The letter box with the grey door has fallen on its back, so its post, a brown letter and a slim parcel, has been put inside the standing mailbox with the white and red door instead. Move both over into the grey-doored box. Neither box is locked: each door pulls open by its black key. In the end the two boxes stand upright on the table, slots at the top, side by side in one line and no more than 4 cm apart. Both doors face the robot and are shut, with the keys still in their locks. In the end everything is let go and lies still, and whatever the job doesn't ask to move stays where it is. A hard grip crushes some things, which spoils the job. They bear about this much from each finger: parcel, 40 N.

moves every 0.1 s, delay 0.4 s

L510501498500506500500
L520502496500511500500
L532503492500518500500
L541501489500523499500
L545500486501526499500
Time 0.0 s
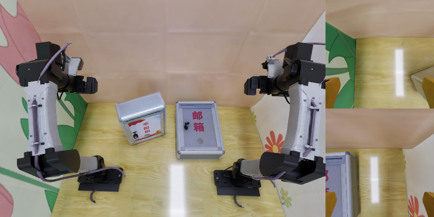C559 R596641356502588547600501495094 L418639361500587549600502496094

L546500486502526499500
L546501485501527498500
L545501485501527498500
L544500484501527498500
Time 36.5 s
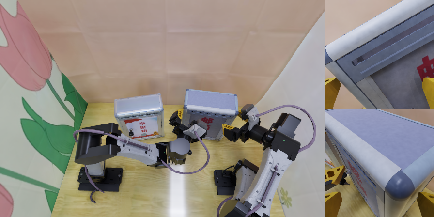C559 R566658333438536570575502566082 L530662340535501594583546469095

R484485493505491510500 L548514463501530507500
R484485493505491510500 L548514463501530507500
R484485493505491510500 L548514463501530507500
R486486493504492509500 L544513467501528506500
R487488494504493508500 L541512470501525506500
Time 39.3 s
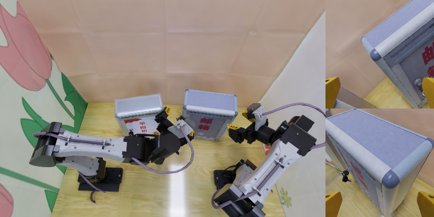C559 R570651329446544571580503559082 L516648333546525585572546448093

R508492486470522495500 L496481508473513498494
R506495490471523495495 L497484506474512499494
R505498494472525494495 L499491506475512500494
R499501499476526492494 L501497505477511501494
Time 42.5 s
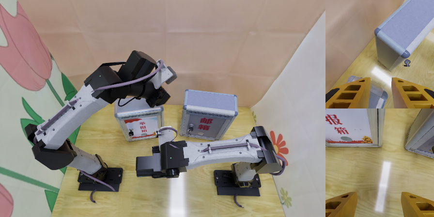C559 R502672308494580560599496516047 L503631346558572538555499416022

R466496520517502503495 L500501500500500500495
R461494522518503504495 L500500499500500500495
R456495524519503505500 L500500499
R471496522517503503500 L500500500
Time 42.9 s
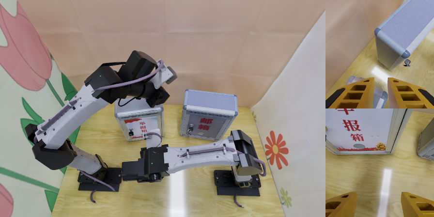C559 R491676310494574567599495514047 L503631346558572537555500416013

R475493523516503503500
R475489523515503503500
R473491524515503503500
R478494525515503502500
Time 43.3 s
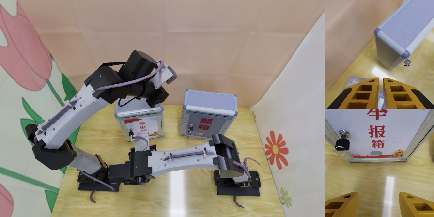C559 R480679311493568573599497513042 L503631346558572537555500416003

R486493524513503501500
R488491523513503501500
R488490522512503501500
R488491522512503501500
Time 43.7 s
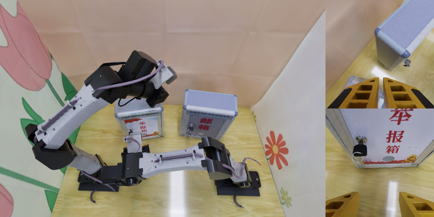C559 R473680313491565576599499513042 L503631346558572537555500416003

R489493522512503500500
R489493522512503500500
R489492522512503500500
R491492521511503500500
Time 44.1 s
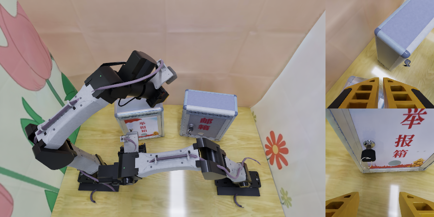C559 R469681315491562578599500512042 L503631346558572537555500416003

R494491520511502500500
R497491519510502500500
R498491518510502499500
R500492518510503498500
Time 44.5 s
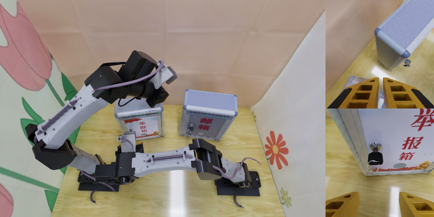C559 R466682316491560579599500512042 L503631346558572537555500416003

R500492518510503499500
R500492515509503499500
R501493511507502499500
R499494505505501500500
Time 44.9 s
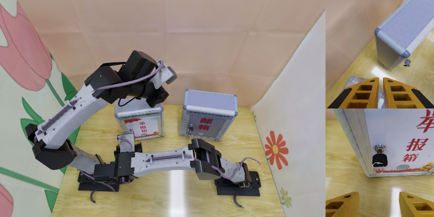C559 R465681317490559580599501512042 L503631346558572537555500416003

R499496502
R500498501
hold
hold
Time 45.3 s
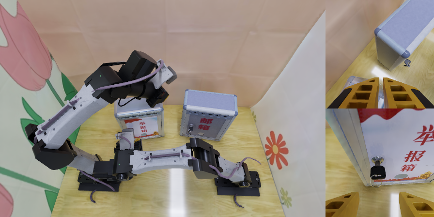C559 R465680320492554584600499510042 L503631346558572537555500416003

hold
hold
R499504505
R498507510
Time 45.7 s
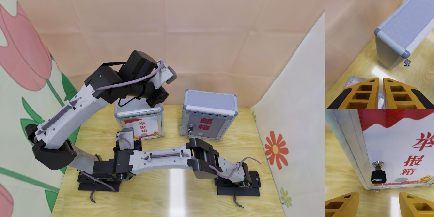C559 R465679321492552585600499509042 L503631346558572537555500416003

R498509514
R500513516499499497500
R502513513499499496500
R503512510499498496500
R502510508499498497495
R503509507499498497495
R503506505498499498500
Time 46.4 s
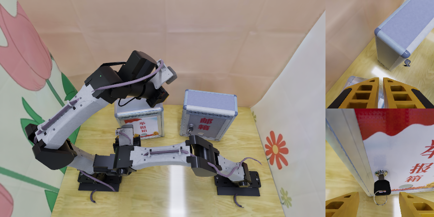C559 R463681326492551586600502508042 L503631346558572537555500416003

R503505505498499498495
R502505505498499499495
R502506505
R503506503
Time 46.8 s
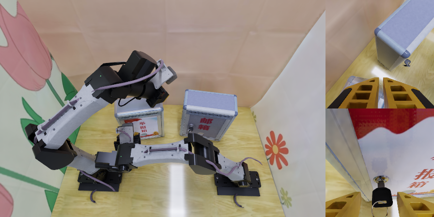C559 R463684329492551586600500509038 L503631346558572537555500416003

R503504501
R503503499
R503503498
R503503498
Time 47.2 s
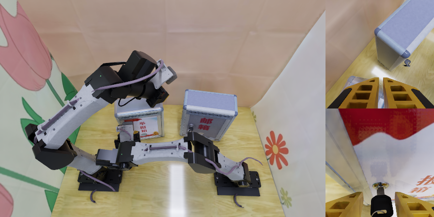C559 R463684331493551586600499509033 L503631346558572537555500416003

R502502498
R502499499
R501497499
R501495500
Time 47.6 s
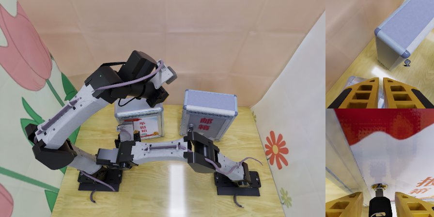C559 R463685331493551586600498509033 L503631346558572537555500416003

R500492500
R500492501
R500492501
R500495501
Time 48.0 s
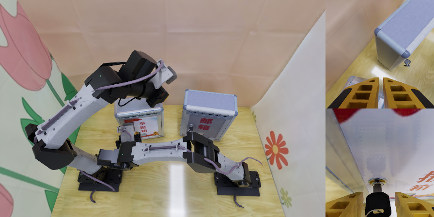C559 R464687331493553585599497510033 L503631346558572537555500416003

hold
hold
hold
R500500500500500500495
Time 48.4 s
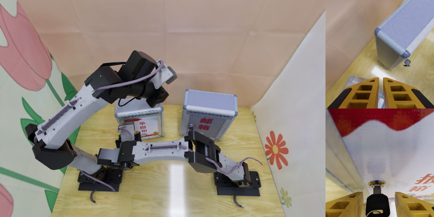C559 R464686331493553585599498510033 L503631346558572537555500416003

R500500500500500500495
R500500500500500500492
R500500500500500500492
R500500500500500500492
R500500500500500500492
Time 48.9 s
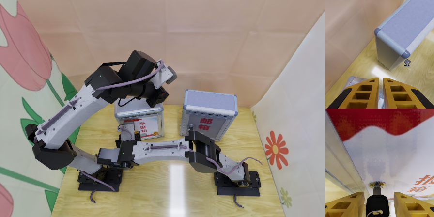C559 R464685331492553585600499510030 L503631346558572537555500416003

R500500500500500499492
R500500500500500500495
R500500500500500500495
R500500500500500500506
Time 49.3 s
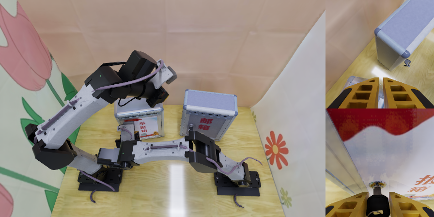C559 R463685331492553585600499510021 L503631346558572537555500416003

hold
R499501499500499499500
R498501497500497499500
R498501494500494499500
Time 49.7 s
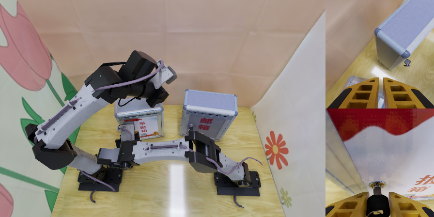C559 R463685331492553585600499510020 L503631346558572537555500416003

R499501490499491499500
R501501486499488498500
R502501484499487497500
R505501483499486495500
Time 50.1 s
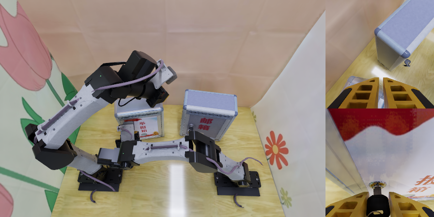C559 R463685331491552585599499511020 L503631346558572537555500416003

R506502481500485495500
R506502480501485495500
R507502481501486495500
R507502481501486495500
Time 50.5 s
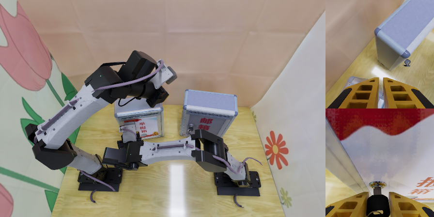C559 R464685330483553583598502519020 L503631346558572537555500416003

R508502482501486495500
R508501483501486495500
R508501483501486496500
R508501483501486496500
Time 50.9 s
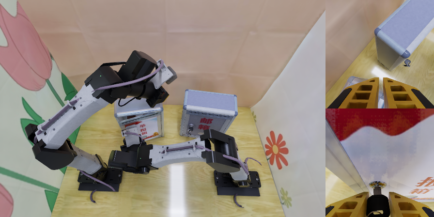C559 R465685325472553580595502532020 L503631346558572537555500416003

R509502483502486496500
R509501483502486497500
R509502483502486497500
R509501484501486497500
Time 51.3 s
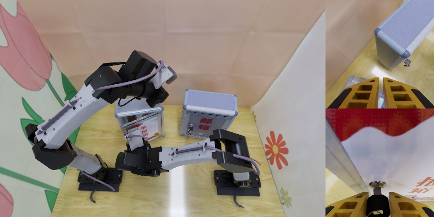C559 R467685322463553576590501543020 L503631346558572537555500416003

R509501484501486497500
R509501484501486498500
R508501484501486498500
R508501484501486498500
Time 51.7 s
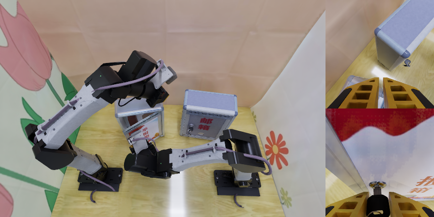C559 R470685318454553571584501554020 L503631346558572537555500416003

R509502485501486498500
R509502485501485499500
R509501485501485499500
R509501486501485499500
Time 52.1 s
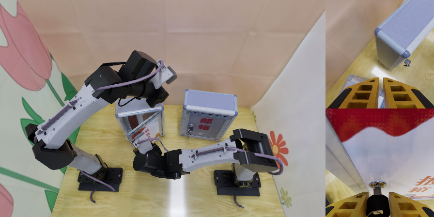C559 R474685315445554564576500565020 L503631346558572537555500416003

R508502486500485499500
R507501485500484499500
R507501485499484499500
R507502486499484500500
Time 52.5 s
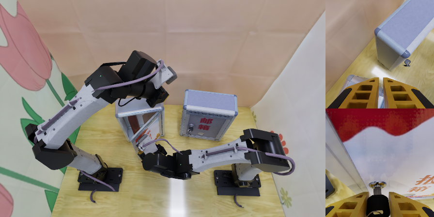C559 R477685312438553558568500573020 L503631346558572537555500416003

R507502486499484500500
R507502486499483500500
R508502486498483500500
R508502486498483500500
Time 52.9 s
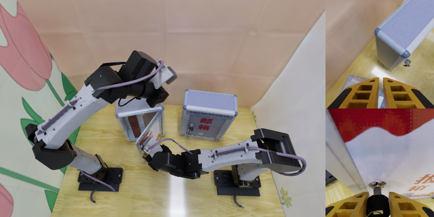C559 R482685310431554549557498582020 L503631346558572537555500416003

R508502486498483500500
R508503487499483500500
R508503487499483500500
R509503487499483500500
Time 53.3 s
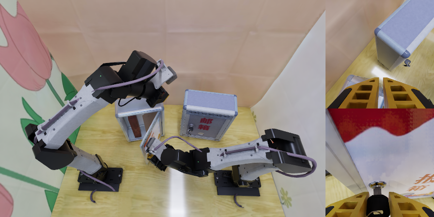C559 R485685308426554541548498588020 L503631346558572537555500416003

R509503487498483500500
R510502489498483500500
R510502489498484500500
R511502490499484500500
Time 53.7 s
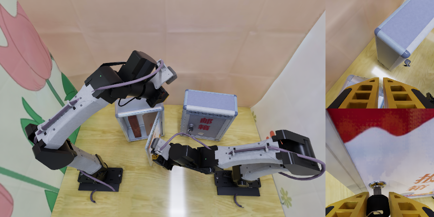C559 R490685307421554531535498594020 L503631346558572537555500416003

R510502491499484500500
R506502491499488500500
R505502492499489500500
R506502493498489500500
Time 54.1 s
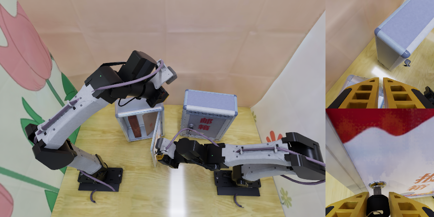C559 R494685306418554522525499597020 L503631346558572537555500416003

R507502493498489500500
R507502495498490500500
R506501496498491501500
R506501497498492501500
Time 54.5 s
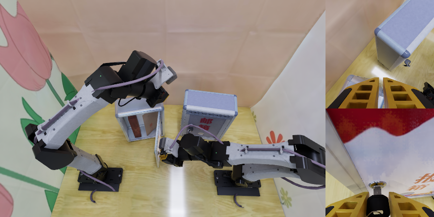C559 R497685306417554513515499599020 L503631346558572537555500416003

R504501496498493500500
R501501494498494500500
R499501494499496501500
R499501494498496501500
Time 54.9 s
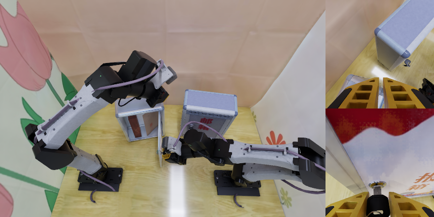C559 R499685307416554508509500600020 L503631346558572537555500416003

R499501494498496500500
R499501494498496500500
R498501494498497500500
R498501494498497500500
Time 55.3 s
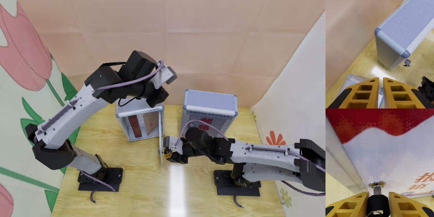C559 R501685307416554506507500600020 L503631346558572537555500416003

R499501494498497500500
R499501495
R499501497
R499501498
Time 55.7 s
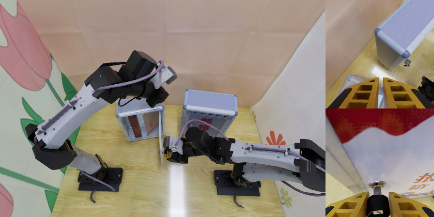C559 R501685307416554505506500600020 L503631346558572537555500416003

hold
hold
hold
R500501501500501500518
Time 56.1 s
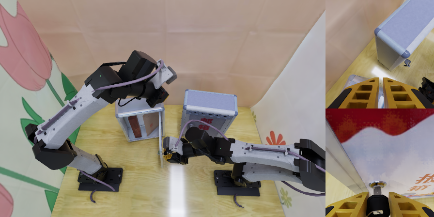C559 R501685306416554502504501600020 L503631346558572537555500416003

R500501501500501500518
R500501502501501500510
R501502503
R501502503
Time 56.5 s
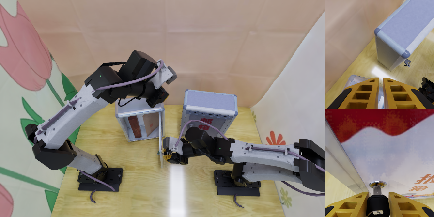C559 R500685306415553502503502600024 L503631346558572537555500416003

R501501502
R501502503
R501502503
R502500502
R503499501
R509493501
R514486500
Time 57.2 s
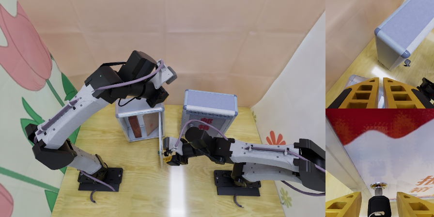C559 R500685305415553501503502600037 L503631346558572537555500416003

R513482501497502499500
R509481503494503497500
R504475508491506495500
R501466511488510494500
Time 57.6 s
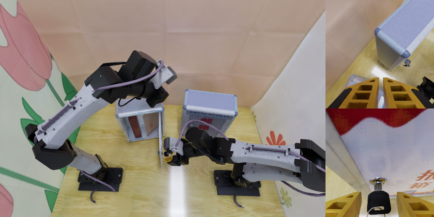C559 R502686305417555502503502600037 L503631346558572537555500416003

R498462515488515495500
R497463518489518494500
R498469522492523494500
R498473524495526494500
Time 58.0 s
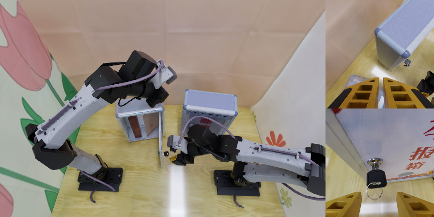C559 R507685306422563502507507600037 L503631346558572537555500416003

R500479523498528495500
R501483521500528495500
R503487517502528496500
R505488517504529497500
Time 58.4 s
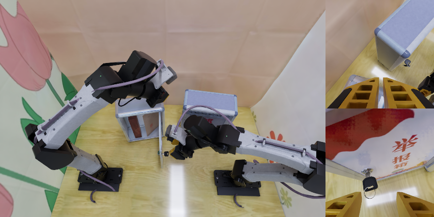C559 R508675310431572507527517595037 L503631346558572537555500416003

R508490515505530498500
R509491515506531499500
R511491514508532500500
R512491513509532501500
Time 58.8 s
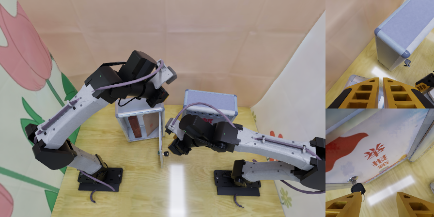C559 R509673314439577520548515587037 L503631346558572537555500416003

R514490513510532502500
R515490514511532504500
R516490513513531505505
R516490513514531506505
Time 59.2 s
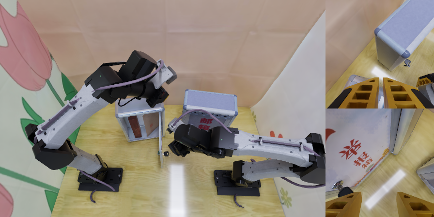C559 R512674316452579538569507572037 L503631346558572537555500416003

R516491512515530507500
R516490513515530508500
R515490513516529509500
R514491513517528510500
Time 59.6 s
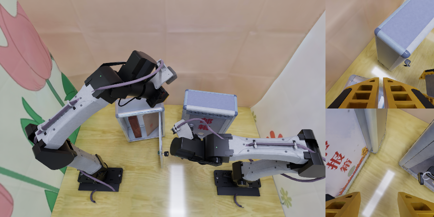C559 R518676317471576558587497548040 L503631346558572537555500416003

R510491513518526511500
R507490512517522512500
R503489510515517512500
R501488509513514512500
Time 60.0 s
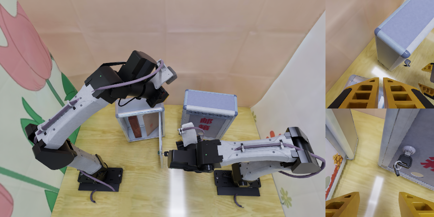C559 R525679320491568573597489523041 L503631346558572537555500416003

R500489508512512510500
R500490508511511508500
R498490506509508507500
R498491507509507507500
